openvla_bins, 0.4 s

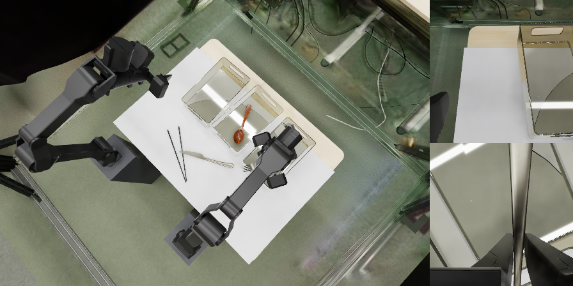R 193 68 872, 15 15 98, 30 94 -19, 6. L -178 -242 764, 53 -39 75, 71 69 -14, 86. Camera 983, 0 -19 -98

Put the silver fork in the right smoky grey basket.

181 113 158 126 119 98 0 128 128 128 128 128 128 255
